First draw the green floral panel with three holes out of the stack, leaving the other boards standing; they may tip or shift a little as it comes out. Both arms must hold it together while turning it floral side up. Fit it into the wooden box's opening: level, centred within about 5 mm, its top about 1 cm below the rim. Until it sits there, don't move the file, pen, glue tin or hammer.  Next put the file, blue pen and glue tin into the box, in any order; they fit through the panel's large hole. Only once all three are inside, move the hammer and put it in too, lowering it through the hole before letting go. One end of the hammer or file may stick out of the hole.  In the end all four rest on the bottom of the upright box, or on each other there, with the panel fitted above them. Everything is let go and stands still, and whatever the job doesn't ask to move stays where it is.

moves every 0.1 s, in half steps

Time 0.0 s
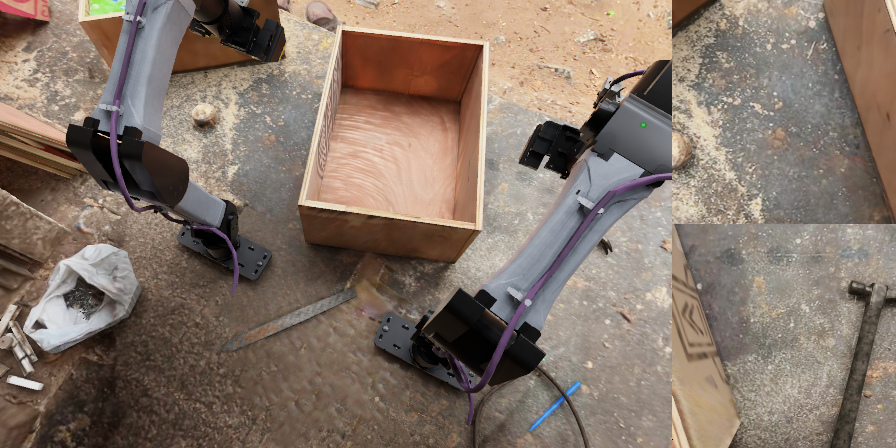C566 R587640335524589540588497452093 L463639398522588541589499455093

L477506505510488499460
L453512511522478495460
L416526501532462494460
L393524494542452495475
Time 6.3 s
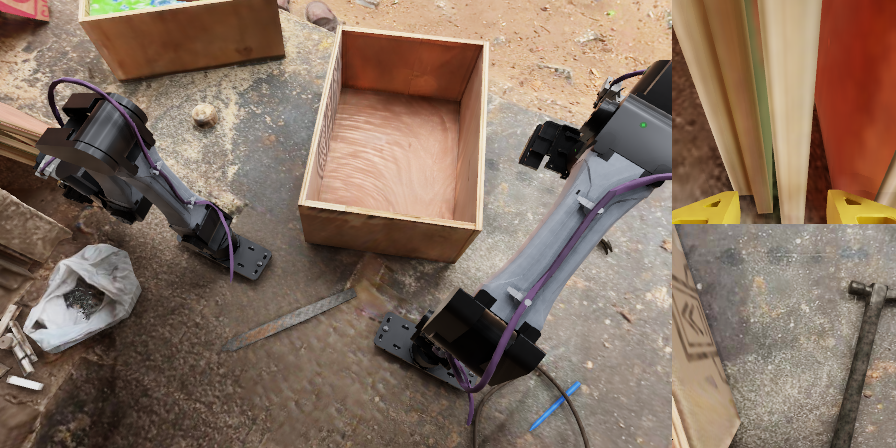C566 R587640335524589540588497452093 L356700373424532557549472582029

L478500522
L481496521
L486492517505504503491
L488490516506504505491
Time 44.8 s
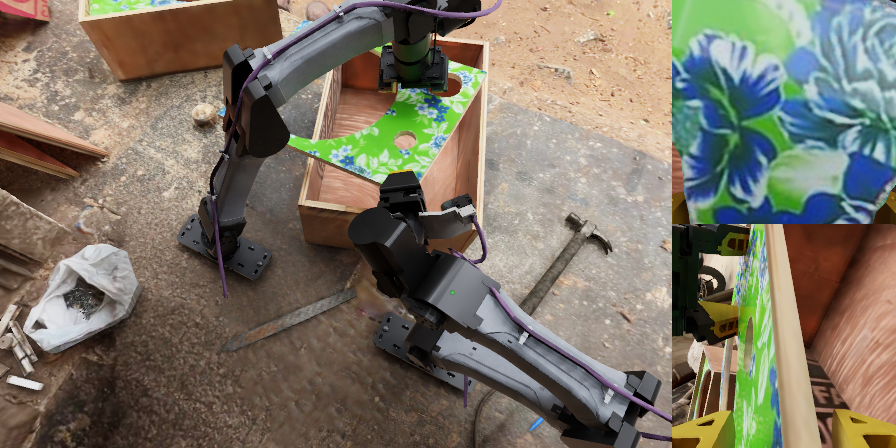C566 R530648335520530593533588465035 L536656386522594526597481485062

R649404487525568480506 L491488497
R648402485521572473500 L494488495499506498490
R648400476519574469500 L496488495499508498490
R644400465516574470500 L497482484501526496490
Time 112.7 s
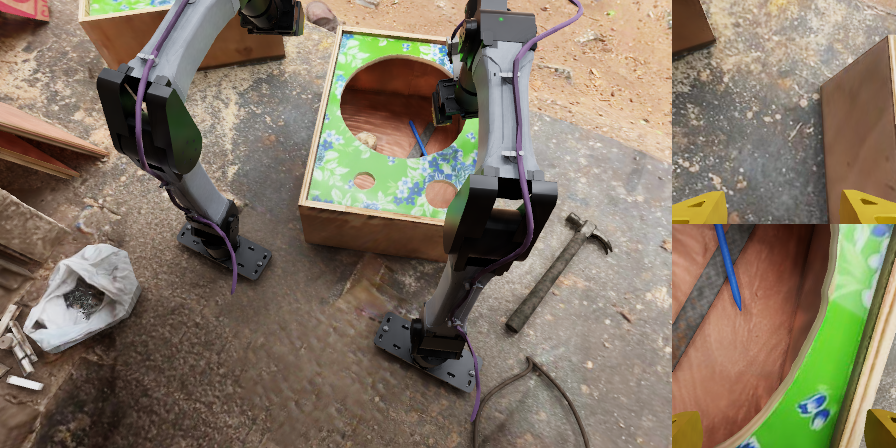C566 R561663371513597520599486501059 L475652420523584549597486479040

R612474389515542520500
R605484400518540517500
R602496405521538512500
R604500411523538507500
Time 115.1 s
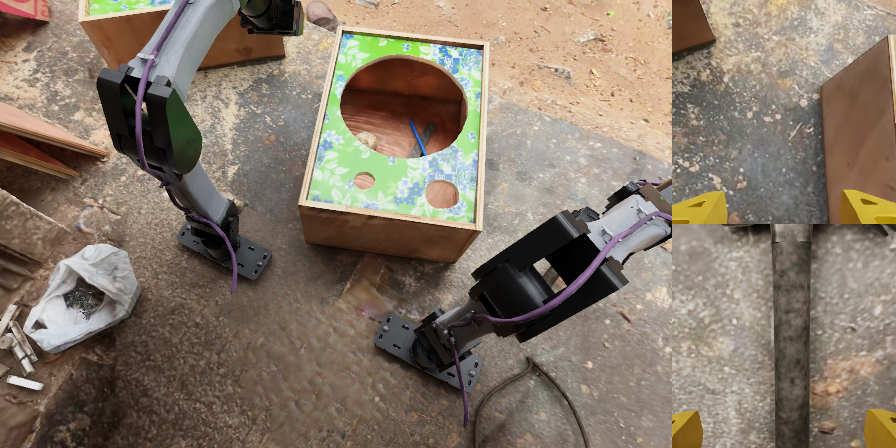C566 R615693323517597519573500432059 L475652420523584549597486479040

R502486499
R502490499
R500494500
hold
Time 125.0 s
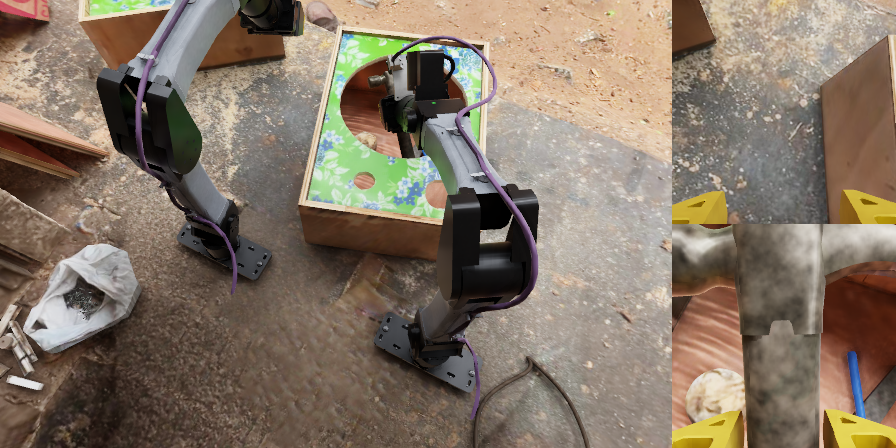C566 R530678391487575565598497522026 L475652420523584549597486479040

R516512499493500492490
R521520502489500493490
R525524505487500493490
R524524509486498494490
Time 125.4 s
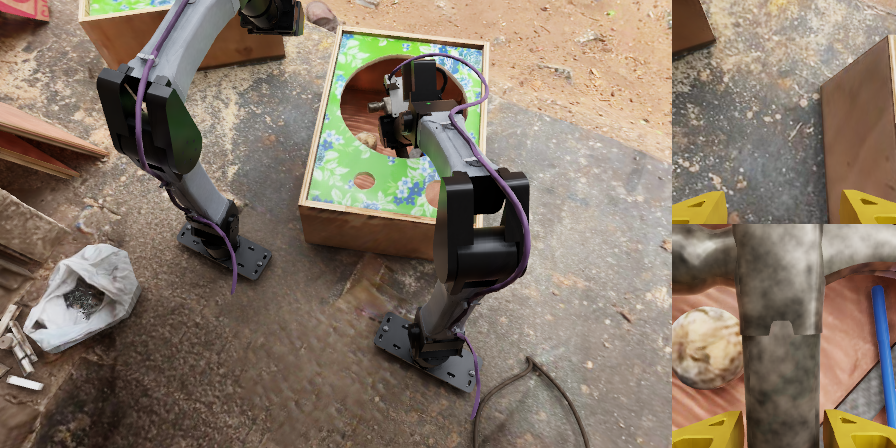C566 R530692386489587549598500522026 L475652420523584549597486479040

R529520518486498494490
R531512532486498496490
R534512533485498498490
R531510538485498498490
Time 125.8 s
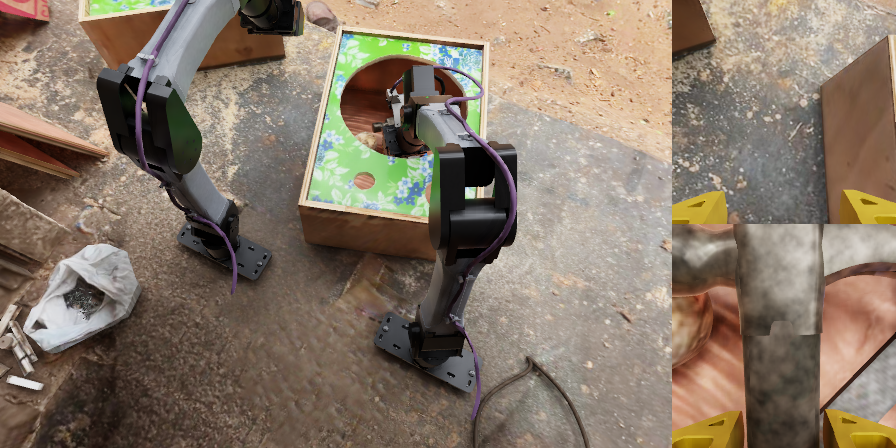C566 R534705385492595531598502520026 L475652420523584549597486479040

R529506545488496502490
R522494558494494502490
R521492560499494503490
R517490541
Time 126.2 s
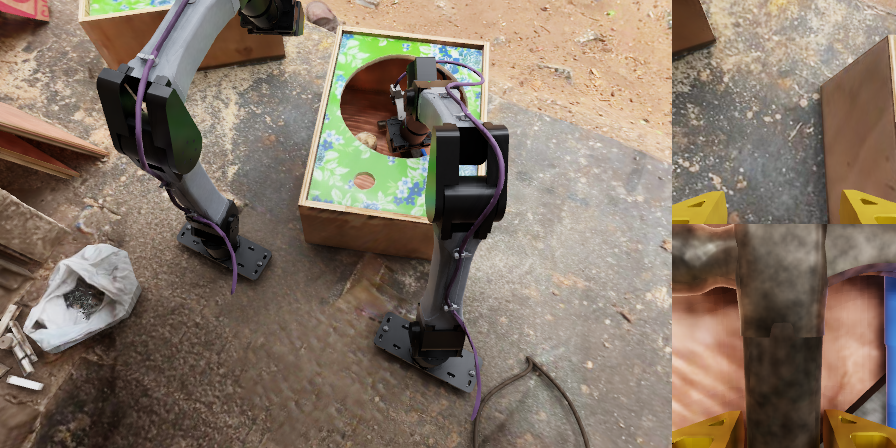C566 R537710391492597525598503520026 L475652420523584549597486479040

R512486524501496504490
R507484510501496504490
R507482510
R507484510
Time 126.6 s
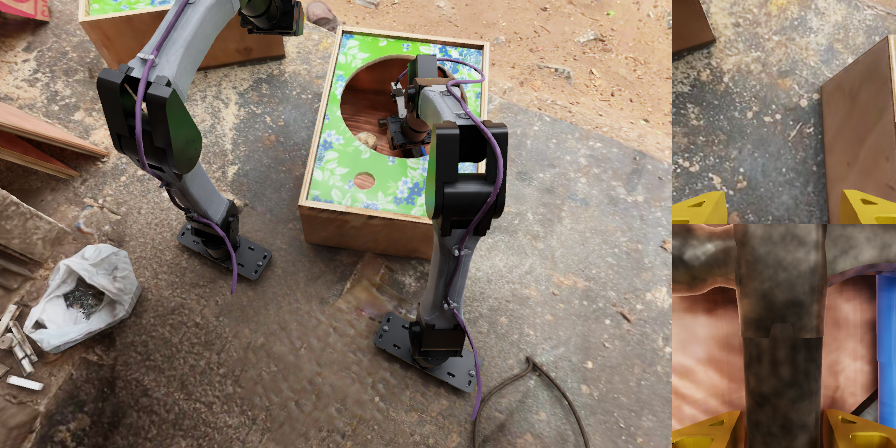C566 R538710392492597524598503520026 L475652420523584549597486479040

R507482510
R507484510
R505486509
R503486510
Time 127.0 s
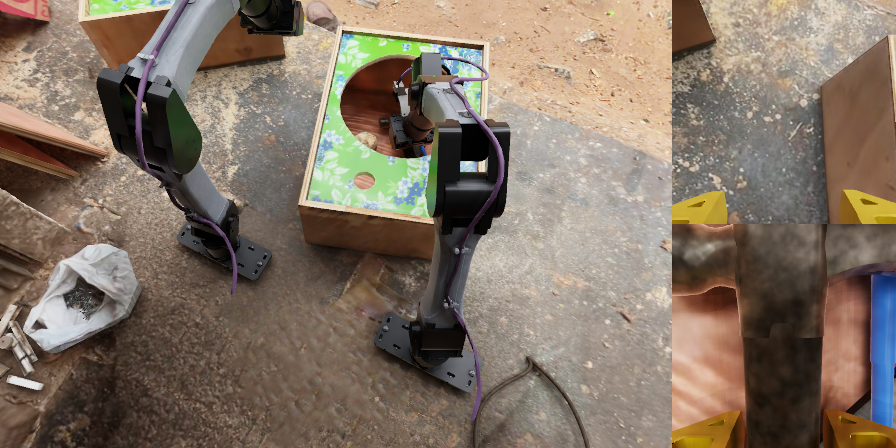C566 R538710392490597523598505521026 L475652420523584549597486479040

R501486508
R501486508
R501486508
R501488508
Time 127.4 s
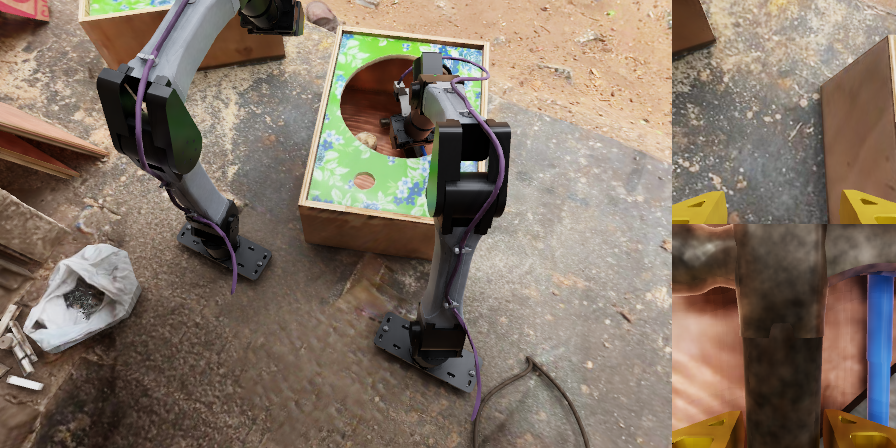C566 R539710392490597523598505521026 L475652420523584549597486479040

R499488509
R498488507
R498490507
R498490507
R499494509
R497500509
R498504507
R498510507
R499512503
R497514499500500500490
R499514496498500501519
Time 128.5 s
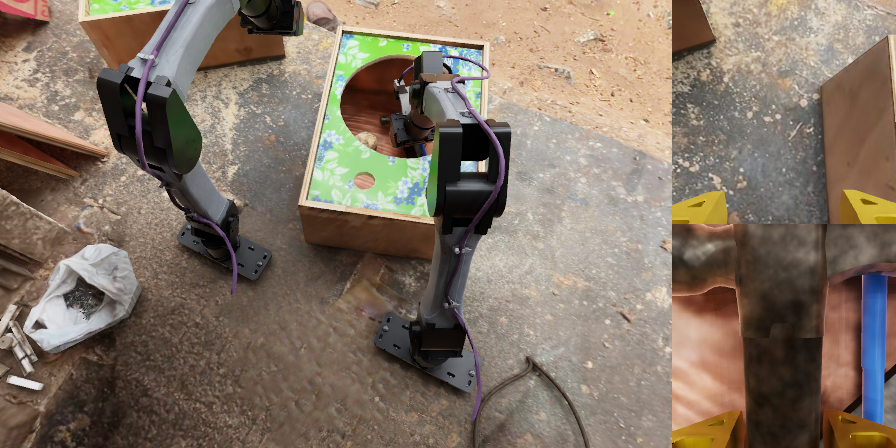C566 R539709393490597524598505521027 L475652420523584549597486479040

R498514492498500501519
R497512490496500501516
R496516482492500501500
R496486474494500500500
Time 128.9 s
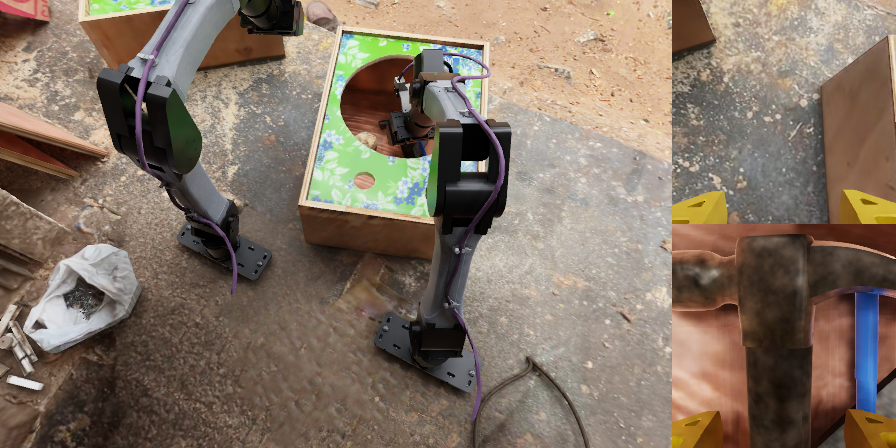C566 R539708395490596526598504521043 L475652420523584549597486479040

R494456468494500500500
R492418456496500501500
R493384452
R493372439
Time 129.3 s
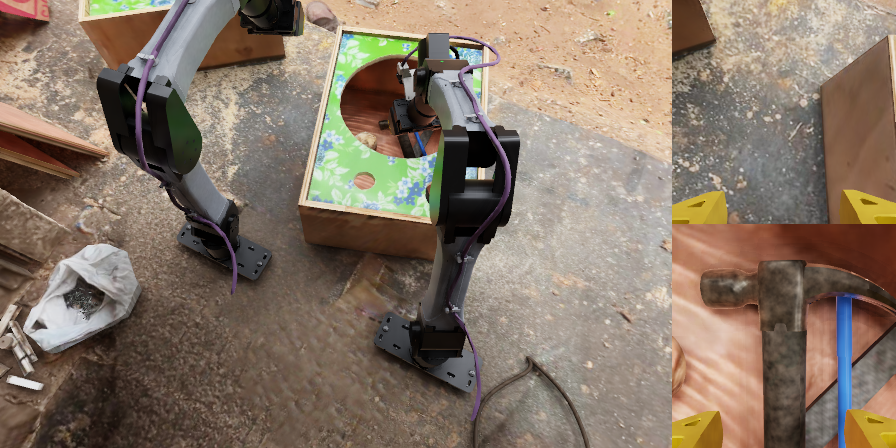C566 R539693395490594532598503521043 L475652420523584549597486479040

R492378429490500501500
R494394414482500502500
R496404407475500502500
R515410414477508501500
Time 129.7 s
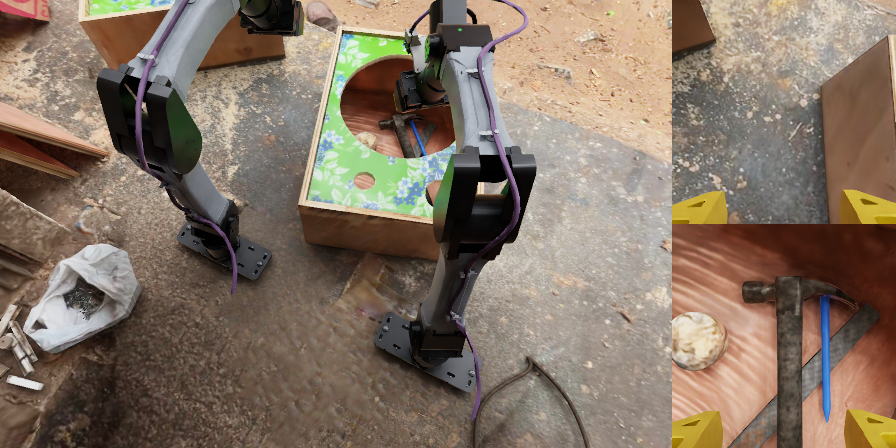C566 R539670391490593536598502522043 L475652420523584549597486479040

R532414416481514500500
R578444415487530500500
R621468418494544500500
R645494414496554499500
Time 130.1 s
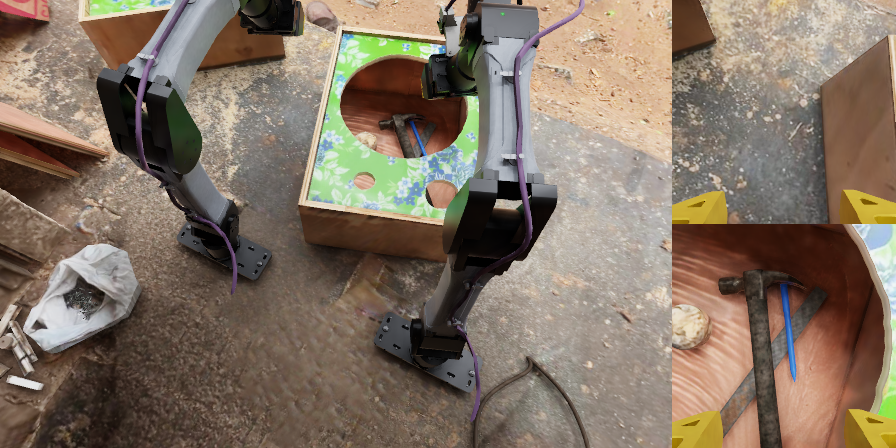C566 R552655384496591542600501508043 L475652420523584549597486479040

R649514413496556499500
R641522422499556498500
R642520430505556496500
R641516435508556493500
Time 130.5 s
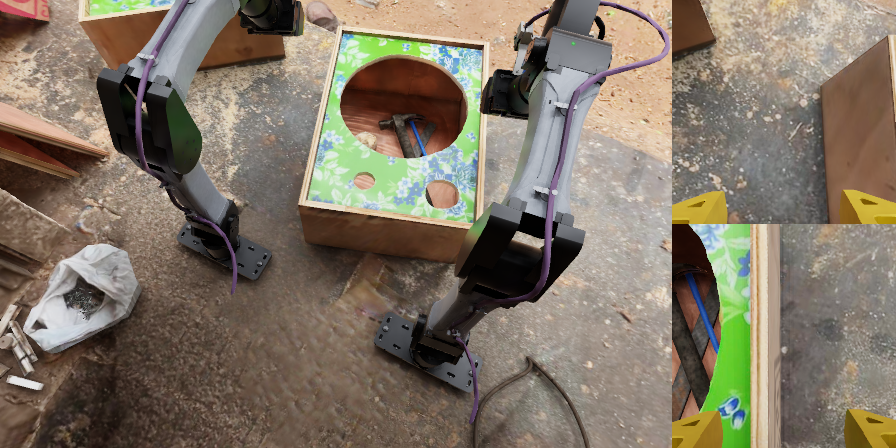C566 R576653372508589545598501480043 L475652420523584549597486479040

R639512435508554493500
R614516443505546494500
R591524450501538496500
R550530465496524499500
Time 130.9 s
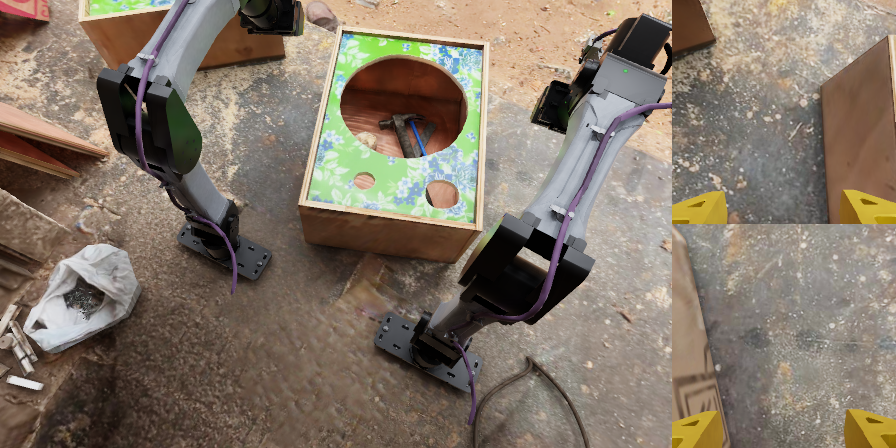C566 R595651364521585548591500459043 L475652420523584549597486479040

R522532478494516502500
R506532486494510502500
R502532487492508502500
R502532485492508502500
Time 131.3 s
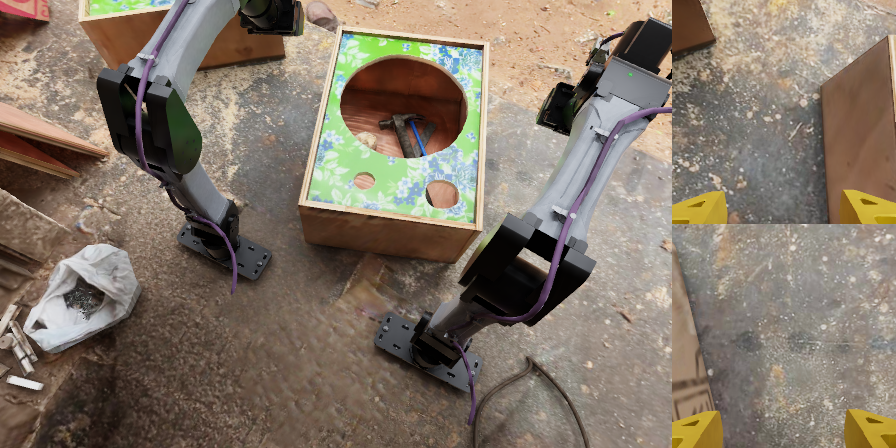C566 R596651364523585548590500457043 L475652420523584549597486479040

R502532485492508502500
R502528487492508502500
R502516493496506501500
R503506497
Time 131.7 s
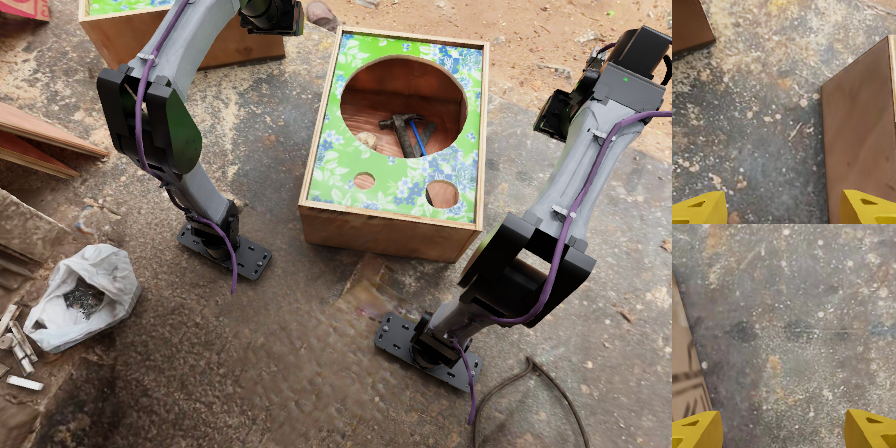C566 R596654362523586545589500454043 L475652420523584549597486479040

hold
hold
hold
hold
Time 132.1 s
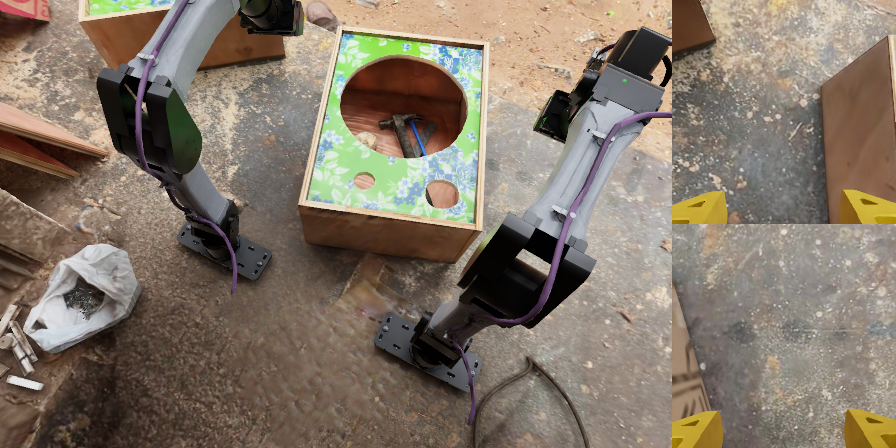C566 R597654362524586544589500454043 L475652420523584549597486479040

hold
hold
hold
hold
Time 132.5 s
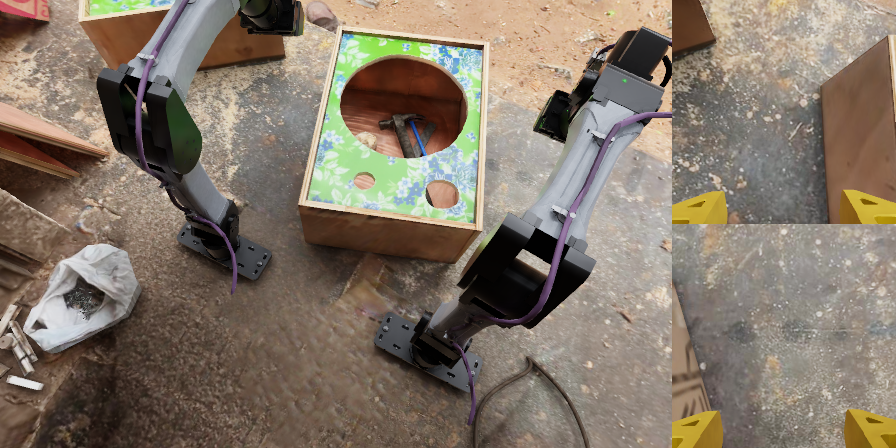C566 R597655362524586544589500454043 L475652420523584549597486479040

hold
hold
hold
hold
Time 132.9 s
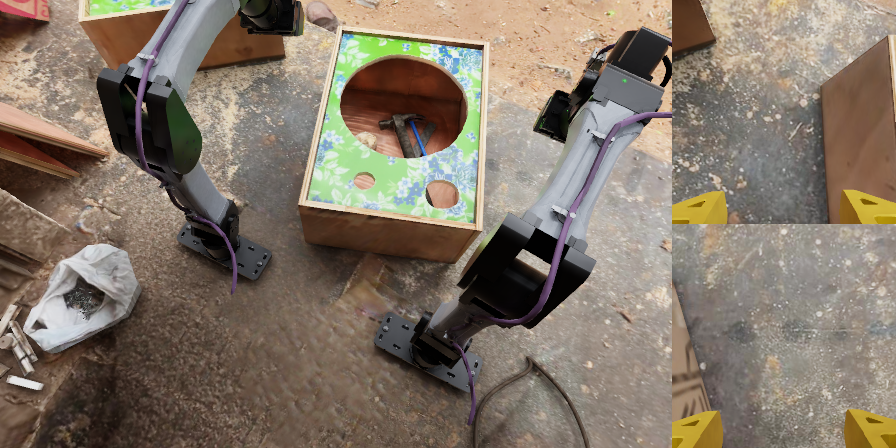C566 R597655362523586544589500454043 L475652420523584549597486479040

hold
hold
hold
hold
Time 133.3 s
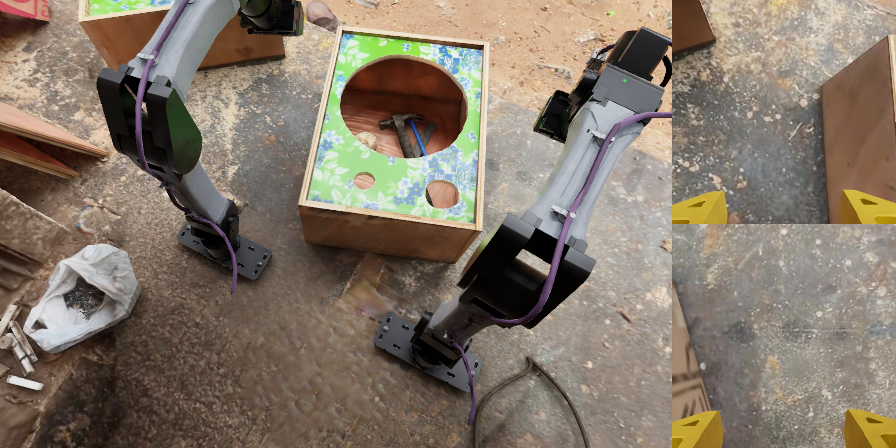C566 R597655362524586544589500454043 L475652420523584549597486479040

done
